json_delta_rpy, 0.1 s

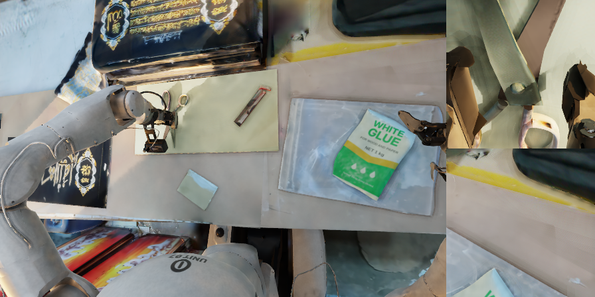R 455 -442 237, 89 37 -27, 39 -92 2, 120. L 468 269 20, 0 1 -100, -1 100 1, 54. Camera 300 -199 818, 8 30 -95, 3 -95 -30

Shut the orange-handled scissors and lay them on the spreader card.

{"left": {"position": {"x": -0.6, "y": 0.0, "z": -2.5}}}
